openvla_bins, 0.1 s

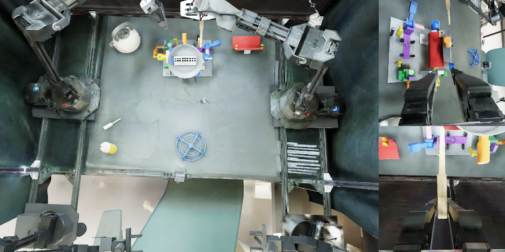R 45 -408 866, -1 -33 94, -100 1 -1, 11. L -89 -377 890, 58 59 56, 5 66 -75, 20. Camera 1016, 0 -18 -98

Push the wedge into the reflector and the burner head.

127 128 129 128 128 128 0 128 128 128 128 128 128 83
